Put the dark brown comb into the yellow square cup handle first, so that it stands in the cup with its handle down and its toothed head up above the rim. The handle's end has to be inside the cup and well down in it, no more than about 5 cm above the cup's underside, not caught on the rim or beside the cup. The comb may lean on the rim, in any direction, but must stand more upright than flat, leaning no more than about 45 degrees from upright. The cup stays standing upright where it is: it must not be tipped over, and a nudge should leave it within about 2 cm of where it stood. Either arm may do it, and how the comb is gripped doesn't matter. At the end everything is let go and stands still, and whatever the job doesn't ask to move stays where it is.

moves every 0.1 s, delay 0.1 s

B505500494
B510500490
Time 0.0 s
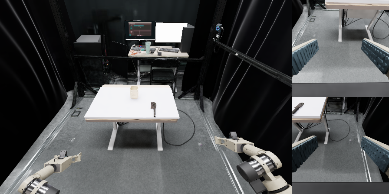C534 R609660384502561580600499499076e617636261 L395685374501561579600498500076e388641247 E500534

B515499486
B518499484
B519499483
B520499483
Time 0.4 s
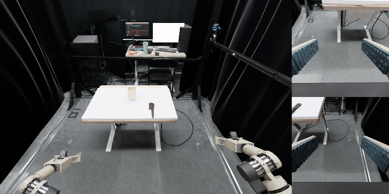C534 R609660384502560580600499499076e617636261 L395685374501561579600498500076e388641247 E500534

B520499483
B520498483
B520498483
B520498483
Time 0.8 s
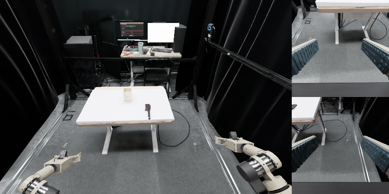C534 R609660384502560580600499499076e617636261 L395685374501561579600498500076e388641247 E500534

B520498482
B520498482
B520498482
B520498482
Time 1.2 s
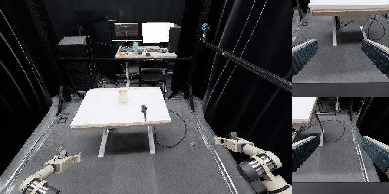C534 R609660384502560580600499499076e617636261 L395685374501561579600498500076e388641247 E500534

B520498483
B520498483
B520498483
B520498483
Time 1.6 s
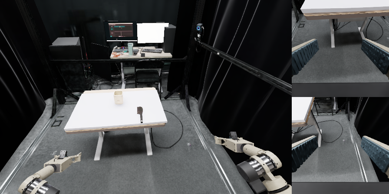C534 R609660384502560580600499499076e617636261 L395685374501561579600498500076e388641247 E500534

B520498482
B520498482
B520498482
B520498482
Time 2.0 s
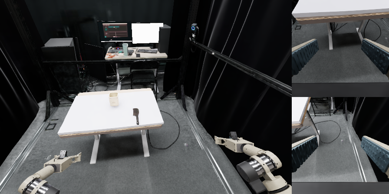C534 R609660384502560580600499499076e617636261 L395685374501561579600498500076e388641247 E500534

B520498482
B520499483
B520499483
B520499483
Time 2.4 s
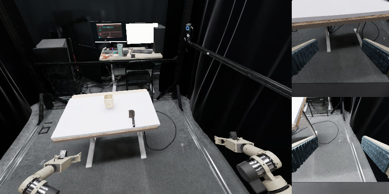C534 R609660384502560580600499499076e617636261 L395685374501561579600498500076e388641247 E500534

B520498482
B520498482
B520498482
B520498482
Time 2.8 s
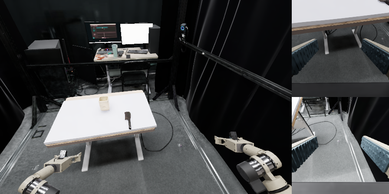C534 R609660384502560580600499499076e617636261 L395685374501561579600498500076e388641247 E500534

B520498483
B520498483
B520498483
B520499482
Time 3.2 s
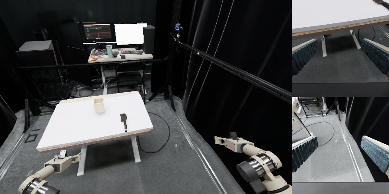C534 R609660384502560580600499499076e617636261 L395685374501561579600498500076e388641247 E500534

B520499482
B520499482
B520498482
B520498483
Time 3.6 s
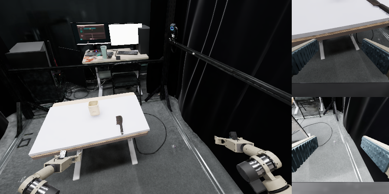C534 R609660384502560580600499499076e617636261 L395685374501561579600498500076e388641247 E500534

B520498483
B520498483
B520499482
B520499482
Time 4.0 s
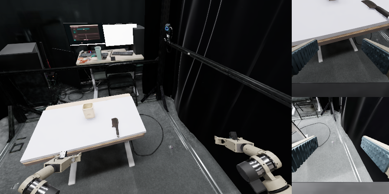C534 R609660384502560580600499499076e617636261 L395685374501561579600498500076e388641247 E500534

B520499482
B520498483
B520498483
B520498483
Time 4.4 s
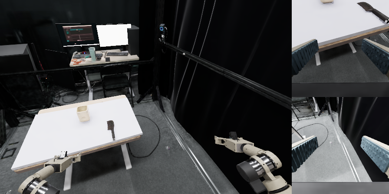C534 R609660384502560580600499499076e617636261 L395685374501561579600498500076e388641247 E500534

B520499482
B520499482
B520499482
B520499482
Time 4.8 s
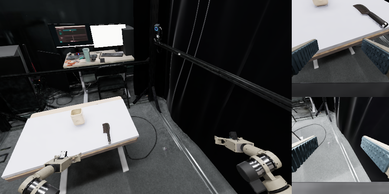C534 R609660384502560580600499499076e617636261 L395685374501561579600498500076e388641247 E500534

B520498483
B520498483
B520498483
B520499483
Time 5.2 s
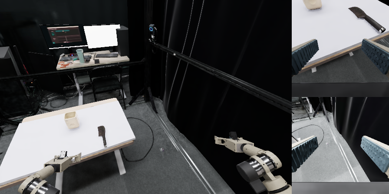C534 R609660384502560580600499499076e617636261 L395685374501561579600498500076e388641247 E500534

B520499482
B520499482
B520499482
B520499482
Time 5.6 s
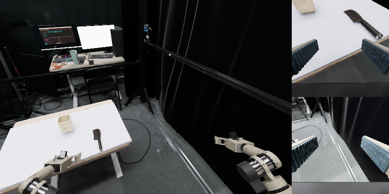C534 R609660384502560580600499499076e617636261 L395685374501561579600498500076e388641247 E500534

B520499483
B520499483
B520498483
B520498483
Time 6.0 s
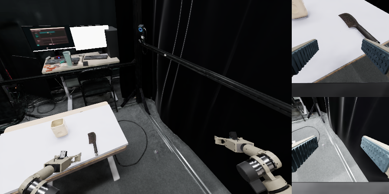C534 R609660384502560580600499499076e617636261 L395685374501561579600498500076e388641247 E500534

B520498482
B520499482
B520499482
B520499482
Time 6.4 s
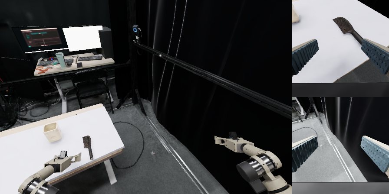C534 R609660384502560580600499499076e617636261 L395685374501561579600498500076e388641247 E500534

B520499482
B520499483
B520499483
B520499483
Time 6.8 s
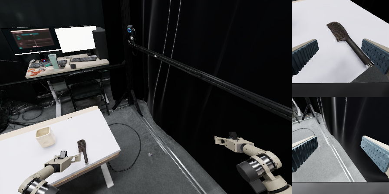C534 R609660384502560580600499499076e617636261 L395685374501561579600498500076e388641247 E500534

B520499483
B521499482
B521499482
B521499482
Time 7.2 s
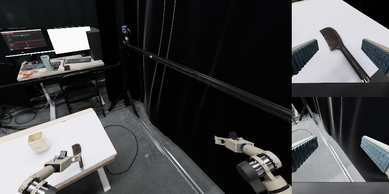C534 R609660384502560580600499499076e617636261 L395685374501561579600498500076e388641247 E500534

B520499482
B520499483
B520499483
B520499483
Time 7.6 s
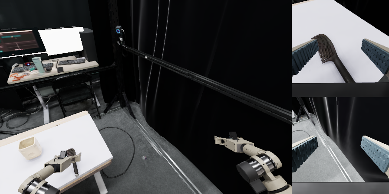C534 R609660384502561580600499499076e617636261 L395685374501561579600498500076e388641247 E500534

B520499482
B520499482
B520499482
B520499482
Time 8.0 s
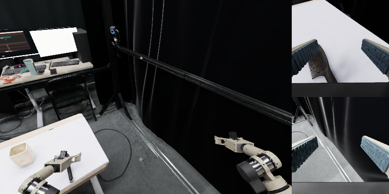C534 R609660384502560580600499499076e617636261 L395685374501561579600498500076e388641247 E500534

B520499482
B520499482
B520499483
B520499483
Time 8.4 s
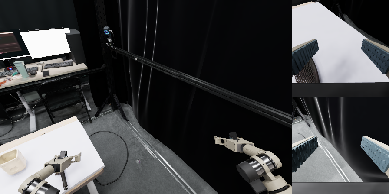C534 R609660384502561580600499499076e617636261 L395685374501561579600498500076e388641247 E500534

B520499483
B520499483
B521499482
B521499482
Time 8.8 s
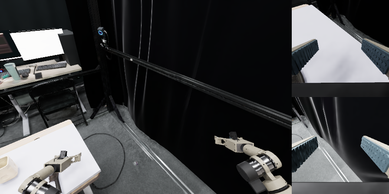C534 R609660384502561580600499499076e617636261 L395685374501561579600498500076e388641247 E500534

B521499482
B520499482
B515500487
B510500492
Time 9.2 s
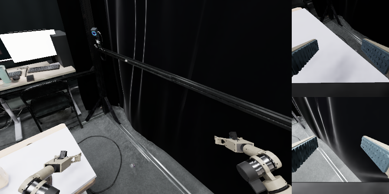C534 R609660384502561580600499499076e617636261 L395685374501561579600498500076e388641246 E500534

B506500495
hold
hold
hold
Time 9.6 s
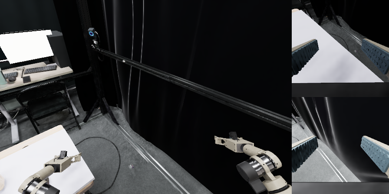C534 R609660384502561580600499499076e617636261 L395685374501561579600498500076e388641247 E500534

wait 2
L499500497497499500500
L497500494494497500500
L493499487489494500500
L490499480483491499500
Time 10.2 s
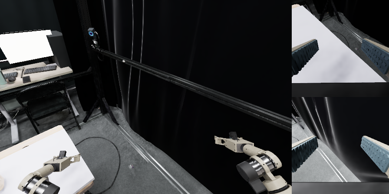C534 R609660384502561580600499499076e617636261 L393686371498568574600498505076e389640249 E500534

L489496477481489498500
L487495474479488497500
L487495473478488495500
L486494474479487494500
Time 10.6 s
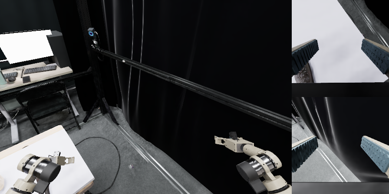C534 R609660384502561580600499499076e617636261 L388686360490586551598499520076e392639259 E500534

L486495474479487493500
L486496474479487492500
L486496475480487491500
L487497475480488490500
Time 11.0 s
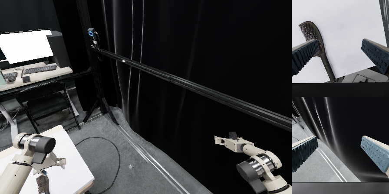C534 R609660384502560580600499499076e617636261 L382684347494598516592500540076e392631276 E500534

L488498478481488489500
L489499479482487489500
L491500483484489490500
L493501489488492491500
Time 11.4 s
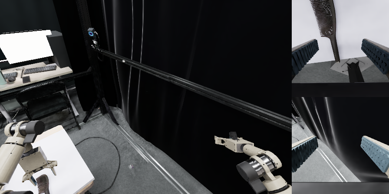C534 R609660384502560580600499499076e617636261 L376684335513598483581500558076e386621289 E500534

L495501493493495494500
L497501496496497497500
L499500498498498499500
hold
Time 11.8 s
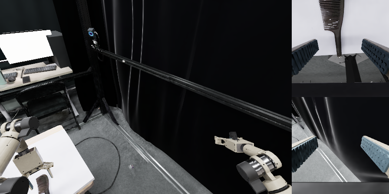C534 R609660384502560580600499499076e617636261 L375685332522594474577500564076e381615293 E500534

hold
hold
L502505497499500499486
L503510493498499498486
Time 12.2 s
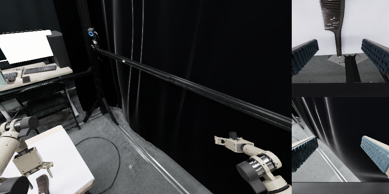C534 R609660384502560580600499499076e617636261 L375685332522594474576500564075e380615293 E500534

L504518489496498497476
L505525487494498495484
L503522492496499496489
L500516497
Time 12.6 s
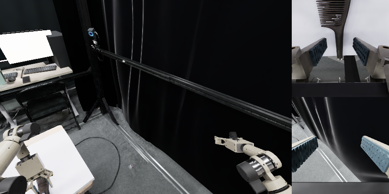C534 R609660384502560580600499499076e617636261 L377694327528591469575500567049e379615293 E500534

L500511498
L500507499
L500504500500500500460
L500501500500500500460
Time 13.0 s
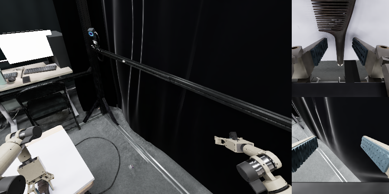C534 R609660384502560580600499499076e617636261 L377698327529590468574500567042e378614294 E500534

L500500500500500500472
L500500500500500500490
L500500500500500500490
L500500500500500500490
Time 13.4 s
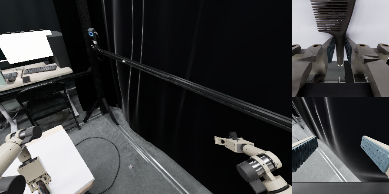C534 R609660384502560580600499499076e617636261 L377698327529590468574500567019e378614293 E500534

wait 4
L499493500
L499486500
L494472501504497504490
L489460502507494507490
L483461502509490509490
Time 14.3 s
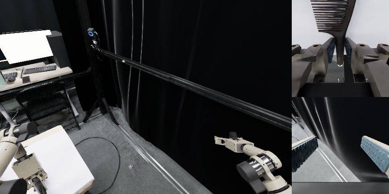C534 R609660384502561580600499499076e617636261 L374688327526593473572500569019e380617291 E500534

L476460503511487512490
L473464502512486514490
L472468503512485516490
L470471503511485517490
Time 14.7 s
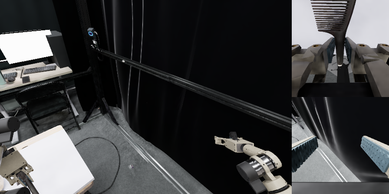C534 R609660384502561580600499499076e617636261 L363671328509599493556501583019e384623286 E500534

L470473502510485517490
L468475502509485518490
L468477502508485519490
L467479502506485519490e508503499
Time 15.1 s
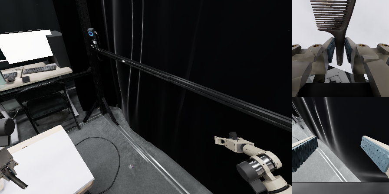C534 R609660384502561580600499499076e617636261 L349659329481598507534500594019e386625283 E500534

L465481502505485519490e508501500
L464481502504485520490
L463483501502485520490
L461485501501485520490
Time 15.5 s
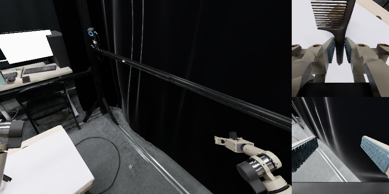C534 R609660384502561580600499499076e617636261 L332650329450587505510500599019e386626283 E500534

L459485501500486520490
L458489501499487518490
L456491501498487518490e489492508
L461495501498490514490e489491508
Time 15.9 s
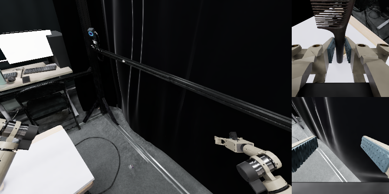C534 R609660384502561580600499499076e617636261 L316645330429571493491500600019e382625283 E500534

L468499501498493509490
L477500500499495505490
L486500500500498502490
L494500501
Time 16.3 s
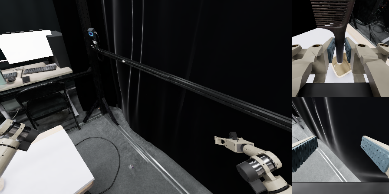C534 R609660384502561580600499499076e617636261 L301644330420558482478500598018e377621286 E500534

hold
hold
hold
L500507501
L500514501
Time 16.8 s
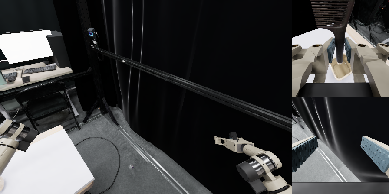C534 R609660384502561580600499499076e617636261 L300645330420558482478500598018e377621286 E500534

L499523502
L497532504
L500534502
L502534500
